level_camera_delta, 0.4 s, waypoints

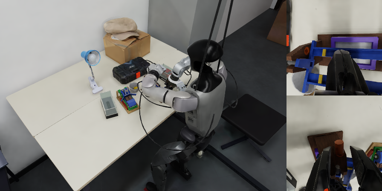R 141 885 915, -30 95 -8, -66 -26 -71, 30. L 67 890 1008, 11 91 41, 70 22 -68, 0. Camera 961, 0 71 71, 100 0 0

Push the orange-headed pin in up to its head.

R510501491499499499499 L500500500
